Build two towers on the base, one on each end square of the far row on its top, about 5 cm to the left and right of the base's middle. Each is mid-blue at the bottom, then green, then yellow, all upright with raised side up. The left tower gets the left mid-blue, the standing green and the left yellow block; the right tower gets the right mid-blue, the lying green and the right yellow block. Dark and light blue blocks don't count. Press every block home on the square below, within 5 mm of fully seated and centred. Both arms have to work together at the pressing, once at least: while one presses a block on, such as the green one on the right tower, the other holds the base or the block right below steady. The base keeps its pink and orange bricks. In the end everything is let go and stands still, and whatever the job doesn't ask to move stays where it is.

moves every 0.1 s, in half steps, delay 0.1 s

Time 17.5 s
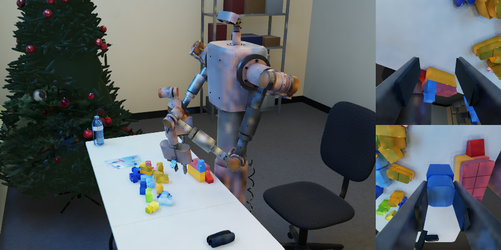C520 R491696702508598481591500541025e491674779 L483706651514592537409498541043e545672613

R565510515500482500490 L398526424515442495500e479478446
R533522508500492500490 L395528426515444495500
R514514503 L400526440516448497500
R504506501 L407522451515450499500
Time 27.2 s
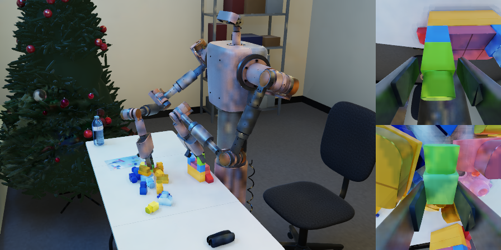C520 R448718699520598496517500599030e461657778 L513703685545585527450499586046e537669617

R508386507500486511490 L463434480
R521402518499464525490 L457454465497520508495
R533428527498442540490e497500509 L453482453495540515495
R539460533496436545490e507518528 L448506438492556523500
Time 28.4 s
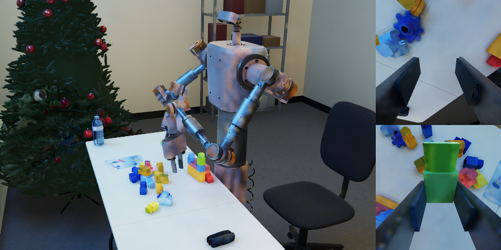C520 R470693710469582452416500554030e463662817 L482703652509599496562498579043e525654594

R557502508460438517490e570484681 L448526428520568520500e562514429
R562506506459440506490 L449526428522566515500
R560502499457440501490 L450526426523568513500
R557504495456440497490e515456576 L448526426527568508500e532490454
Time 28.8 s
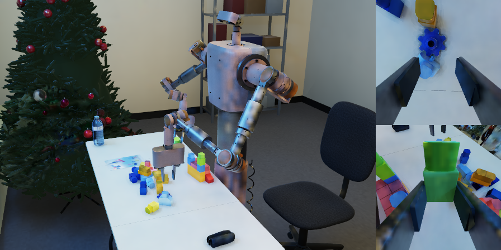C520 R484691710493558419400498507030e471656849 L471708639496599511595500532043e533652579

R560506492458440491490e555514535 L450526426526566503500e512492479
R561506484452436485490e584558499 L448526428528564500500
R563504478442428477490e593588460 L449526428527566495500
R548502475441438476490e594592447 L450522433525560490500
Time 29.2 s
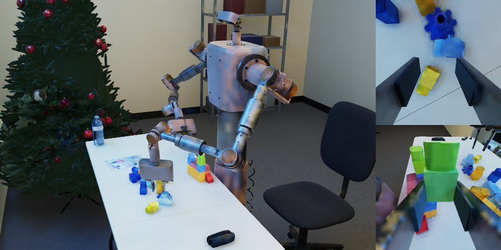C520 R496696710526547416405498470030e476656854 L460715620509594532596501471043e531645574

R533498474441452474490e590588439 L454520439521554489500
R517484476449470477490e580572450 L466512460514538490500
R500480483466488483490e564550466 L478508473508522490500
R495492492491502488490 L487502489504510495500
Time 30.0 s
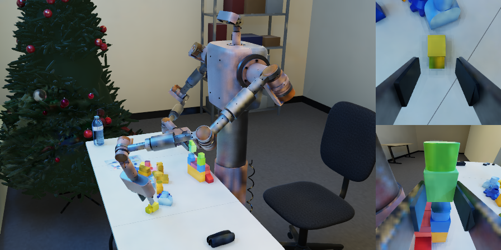C520 R500697707548521415413499450030e489667847 L452718611527589538580501441043e511631586

hold
R497502503501502503490 L503514510
R492504505505506504490 L508528518
R494510504504504501490 L515540523
R499518502e538518490 L516548525501502498500
R500518500e543522486 L513544522e500516523
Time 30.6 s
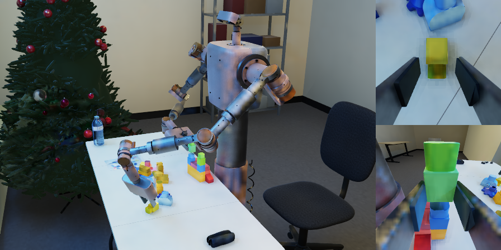C520 R499698708546523415412498452030e489667848 L454724615527588539581501441043e513634587

R499514497 L511536517
R501510498 L507520509500500500492
R500510500 L503506503500500500492
R500512500e518510492 L500502500500500500478
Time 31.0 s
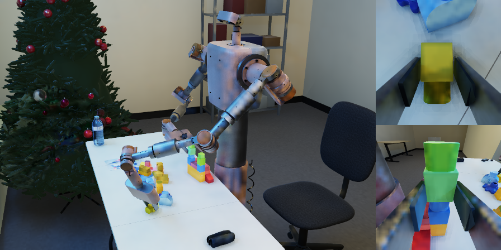C520 R499701708546524414412499452030e495670846 L457730617528588538581500441037e513637590

R500512500e521510490 L500500500500500500480
R500512500 L499500497500500500487
R500514500 L500500500500500500487
R500516500 L500500500500500500487
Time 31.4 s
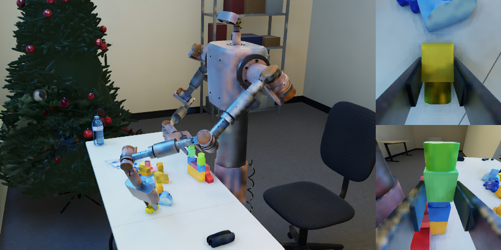C520 R499704708546524414412499452030e497671845 L457730618528588539580500441030e513637590

R501514498
R500514500
R502516501
R500512500e513506494
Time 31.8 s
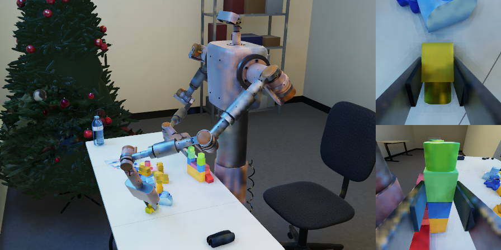C520 R499706707546523414412499452030e498672844 L457730618528588539580500441030e513637590

R500506500e510504495
R502504501
R502504501
hold
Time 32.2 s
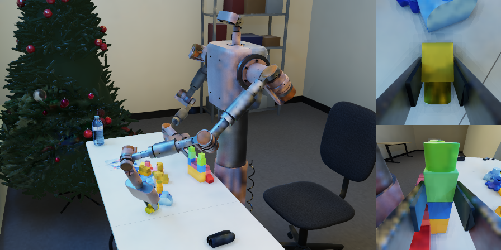C520 R500706707547522414412499452030e499673843 L457730618528588539580500441030e513637590

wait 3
R500502500501500503517 L500484500
R502504501501500503517 L500468500
R502502501500500500506 L504442501497496501490
L505420504497494503490
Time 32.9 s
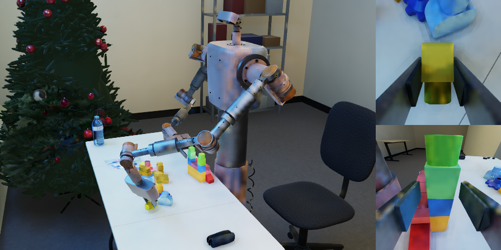C520 R500707707546524415412498452046e499673843 L456725619527588539581501441030e515637587

R491494514 L520422522488476509490
R483490530 L531430539478454513490
R467490543502508501500 L543444552470450517490
R456488550504516501500 L548458554467448514490e559556496
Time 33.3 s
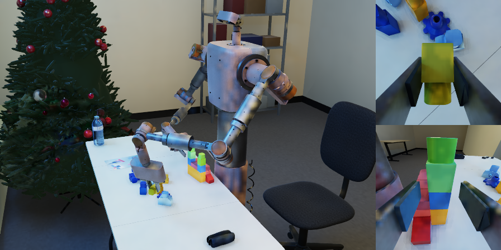C520 R496706712545524414411498454046e501670848 L461708625510595530596498472030e527644576

R439492538511544504495 L550468555465444509490e531562537
R426496522517568506495 L550470561464440504490
R427494518519574505500e579472557 L549474565462442499490
R439500516518568502500e562482533 L549474565462442495490e472548624
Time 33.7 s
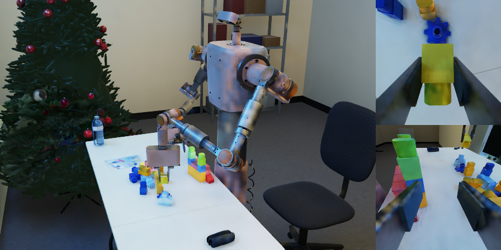C520 R482705718505535407400501495042e511665859 L471702635500600504598499520030e532653583

R461496509511542506500 L530486541480470497490e490544597
R474492501509532505500 L531486543482466491490
R467496503508534501500 L521490525486470493490
R448498509514550503500e683536401 L527484542483468489490
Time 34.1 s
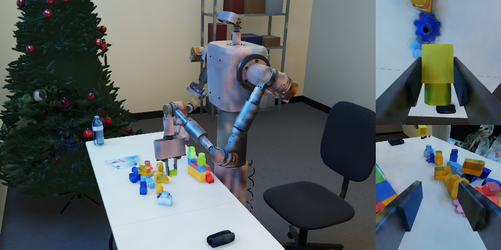C520 R473704719476542412403499525042e530666854 L477699645505599490590500544030e528659603

R436498511517570495500e746534321 L544476550473442482490e477508621
R427492514516580491500 L551474563471438475490e479502635
R436494511514580486500 L551474570477438470490
R440496508512580485500 L550474567480438467490
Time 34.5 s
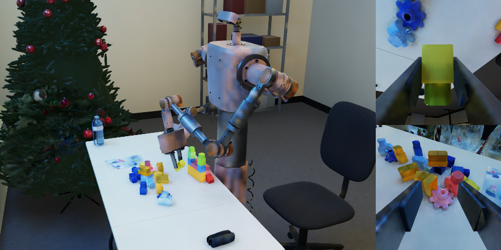C520 R462705722443553437424497565042e564669825 L486695652527594477565500576030e523659620

R445496505509580482500 L552472568483436464490
R450494503506578479500e455518396 L550470561488440464490
R445490505511580483500e372578453 L547472558493438461490
R435482508512588483500e315594446 L548472560497438461490
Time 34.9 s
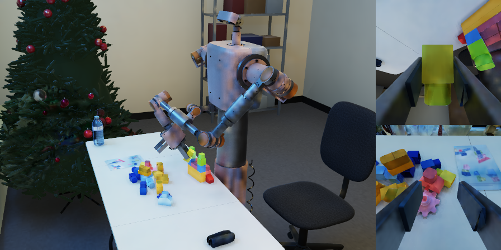C520 R452707723430568478473503596042e568665785 L499689669562578491514500599030e516652626

R435478510510594484500e277584429 L548474560502436460490
R434468506507590488500e260554417 L550478563508436460490
R448474496501576485500 L548486562513440464490e550550467
R458482491497572484500 L543492558514442467490e559552449
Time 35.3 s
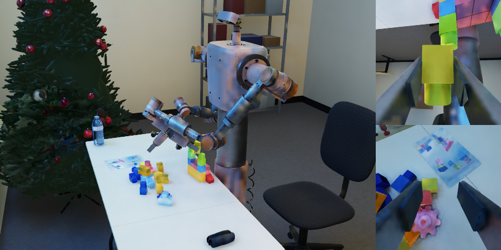C520 R443705725438576520531500595042e534676774 L508684680577560522472500596030e520656625

R468490488493574485500e318466440 L530504534510460478490
R472490490490572486500e339454450 L519516518509478488490
R477490492490572488500 L510512508504490495490e508504467
R481492489486574491500 L502504501e489488460
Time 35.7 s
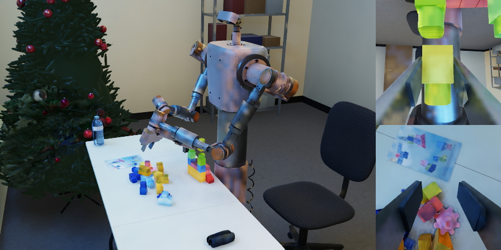C520 R438704723470585542582500558042e498668760 L514686688575546547448499585030e529663618

R488500487484574490500
R486502486482572491500
R489514490481572495500 Le487486478
R489522490482572498500 Le484484473
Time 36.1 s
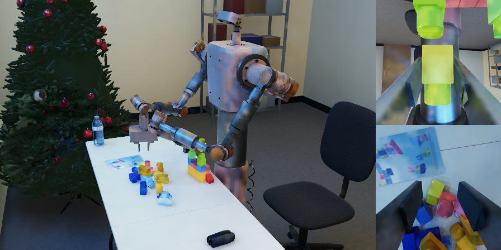C520 R436705721494591541599501512042e486660755 L513686688575546547448499585030e528662614

R492528493488546498500e474492507
R495530496492522497500e479502518
R497518501497508501500
R499504502 Le490490486
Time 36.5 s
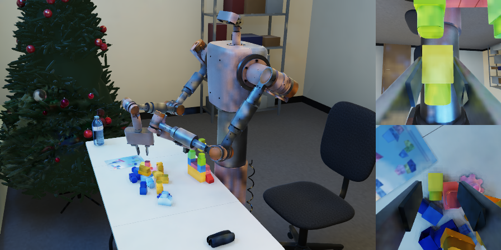C520 R435710720507594533598499481042e481658756 L513686687575546547448499585030e527661611

Le492490486
hold
hold
hold
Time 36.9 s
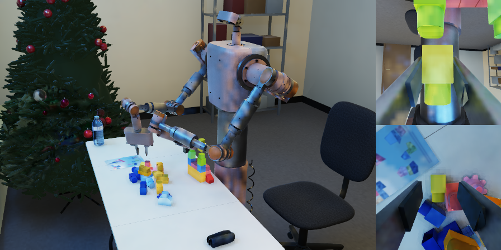C520 R434710720507594533598500481042e481659756 L513686687575546547447500585030e526660610

R501514504 L501502492
R500528511499500497500 L500506483498502499490
R501548520 L498504489
R501566526498500499500e495524543
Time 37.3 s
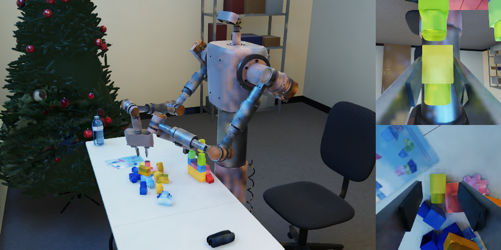C520 R434715721507594532598500481042e482660759 L513686686575547546448500585030e526660609

R504564525e492524544 L500506500
R501554526 L500512500e497494490
R501542520 L500514500e495494490
R503534514 L501514498
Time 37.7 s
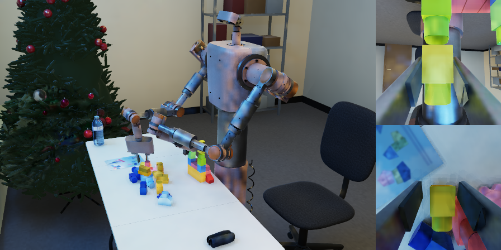C520 R434727726507595532598499482042e481664765 L513688685576547546448500586030e525659608

R502518507501500498492 L500512500
R501506503501500498492e484500515 L500512500
R500500500500500500479e481500517 L500512500
R497500501500498500481 L500512500
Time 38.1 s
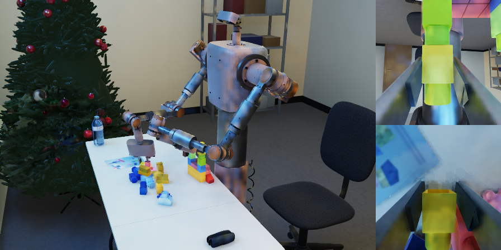C520 R436730726508595531598498482032e481665766 L513690685576547546448500586030e525659608

R499500502500498500486 L500514500
R499500502500500500486 L500516500
R502500505500500500486 L500516500
R502498511e487504525 L500514500
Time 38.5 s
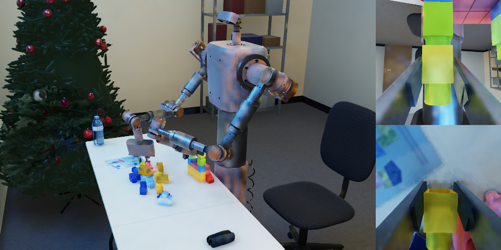C520 R435729726507595532598498482030e480665768 L513693685576547546448500586030e526659608

R502498518e485506531 L500514500
R501500522 L500516500
R504502518 L502510501
R505502517 L500506500
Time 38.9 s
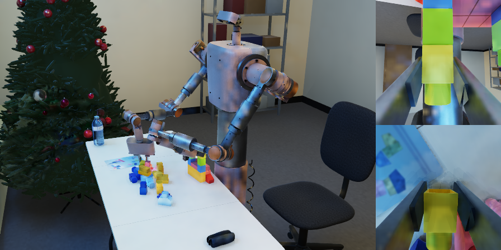C520 R435729730507595531598499482030e478666772 L513695685576546546448500586030e526660609

R503502510 L500506500
R501500504e492500510 L500506500
R499500502500500500514e491498507 L498504499
R499500502500500500511 L498506499
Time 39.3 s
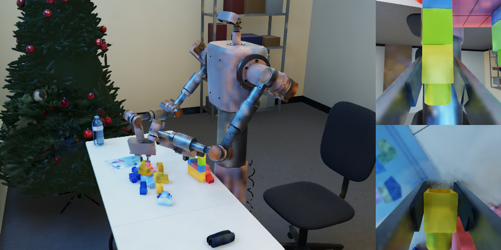C520 R436730731507595531598498482034e479667774 L513695685576546546448500586030e526660609

L500506500
L500506500
L499504502
L500506500
R498500489 L498506499
R496500477 L498504499
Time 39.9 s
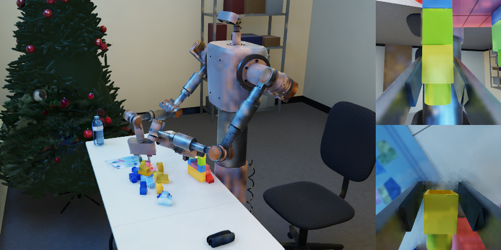C520 R436730732508595532598498482041e478667774 L513695685576546546448500586030e526660609

R495500473 L500506500
R495500473 L500506500
R497498484500500500493 L498506499
R499498496500500500493 L498506499
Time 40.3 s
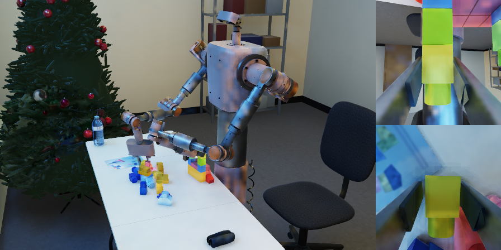C520 R435730727508594532598498482039e477665770 L513695685576546546448500586030e526660609

L500504500
L500506500
L498506499
L498504499
R500500500500500500481 L500506500
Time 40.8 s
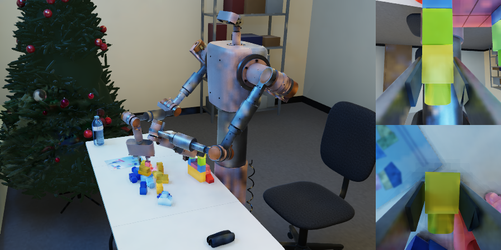C520 R435730727508594532598498482035e477664770 L513695685576546546448500586030e526660609

R500500500500500500481 L500506500
R500500500500500500486 L498504499
R500500500500500500486 L498506499
R500500500500500500486 L500506500
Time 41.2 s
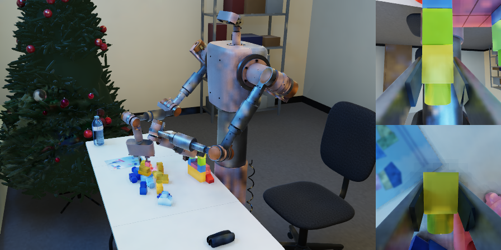C520 R435730727508594532598498482030e477664770 L513695685576546546448500586030e526660609

L500504500
L498506499
L498506499
L500506500
L500506500
L498504499
L498504499
L500506500
R500486500 L500506500499500502517
R500470500 L498506499499500502517
R498442499 L500502500500500500506
R498422499
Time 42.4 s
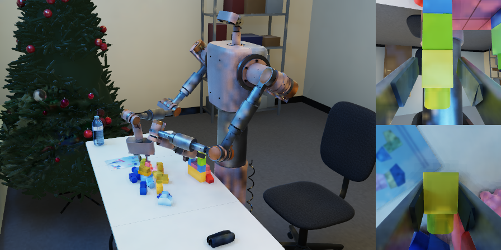C520 R436723727508594532598498482030e476664770 L513696685576547546448500586047e526659609

R516406491486494503490 L486492493
R533396484473488505490 L474484484
R558414476457482506490e526534550 L467480479500494500500
R577436470447478506490e548548562 L466482477501486498500
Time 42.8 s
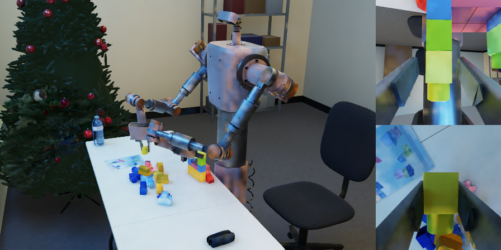C520 R440705724504598519599499488030e478666773 L510695683575547546448500585047e526659607

R590450469437472503490 L487504483504464495532
R596460469432472499490 L510526489506442494532
R601466469432472494490 L525536490508436495512
R603468469433472492490 L531542490508436495500
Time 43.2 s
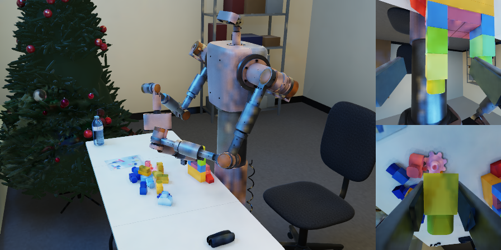C520 R459695717504596474599499510030e493676787 L508697681559543568424500566078e539665598

R605470470435474485490 L532542493508436495500
R604468472435472480490 L535542491510438495500
R604468472436472477490 L532540493510438497500
R604472472437474473490 L534542493510436497500
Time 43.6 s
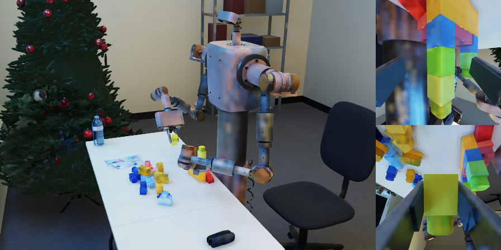C520 R480688709523572434594501534030e515682799 L513705680522536591403499524078e575675590

R592482474446476472490 L538542495510438497500
R580492478455478473490 L536542494510438497500
R552504485471486481490e531498515 L536540494509438499500
R529516491486494486490e513498517 L536540494509438499500e666464612
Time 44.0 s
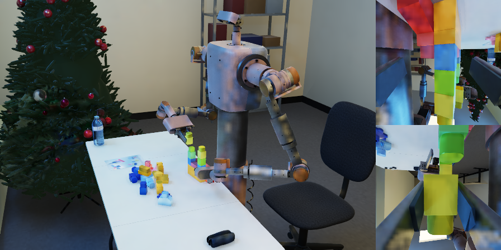C520 R498685704546538420587501550030e531682804 L519713678479530593402500478078e612674597

R514512497494496494490 L529532496509454499500e619466601
R504504499 L522524497507466498500
L509510499503482499500
L504504501501494496500
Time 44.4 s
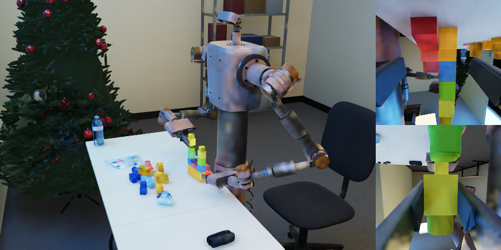C520 R501686703549532419586499552030e532682805 L524719677452526584413500450078e635668613

hold
hold
hold
L489500513499498502500
L477502528501496503500
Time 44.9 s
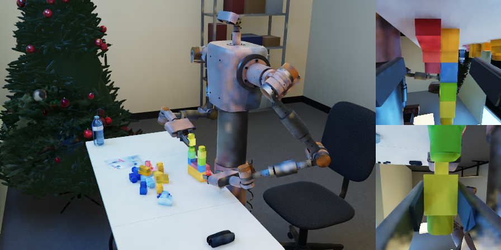C520 R501686703549532419586499552030e532682805 L523719677450526583414501448078e636668615

L470506540502496501500
L467510543
L472510541
L477508534
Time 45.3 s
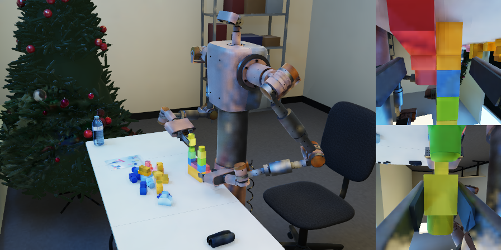C520 R501686703549532419586499552030e532682805 L517721685448525582416500446078e633671620

L487504519500498500467
L495500507500498500467e499500515
L499500502500500500483
L499500502500500500483
